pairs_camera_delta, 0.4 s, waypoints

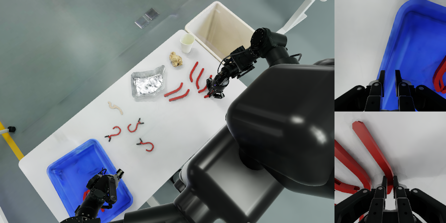R 240 -95 1171, -18 37 91, 55 81 -21, 13. L -235 324 965, 0 26 96, -61 76 -21, 19. Camera 1121, 0 -26 -96

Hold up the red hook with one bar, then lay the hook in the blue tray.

R: grip=-13 | L: position x=+43 y=-39 z=+20 rotation rx=-0.1 ry=+6.6 rz=+24.3 grip=+1
